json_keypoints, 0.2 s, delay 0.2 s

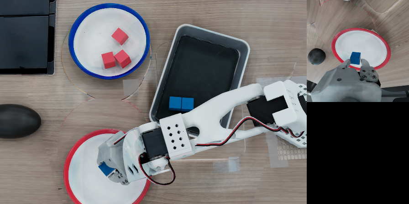R 303 102 59, 47 14 -87, -62 75 -22, 20. Camera 234 124 666, 0 -21 -98, -100 -2 0
{"arm": {"points": [246.7, 85.7, 163.6, 315.8, 87.1, 63.5, 291.1, 117.2, 54.8]}}

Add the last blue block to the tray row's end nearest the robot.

{"arm": {"points": [244.0, 82.4, 172.3, 310.0, 89.0, 71.4, 293.7, 109.1, 65.6]}}
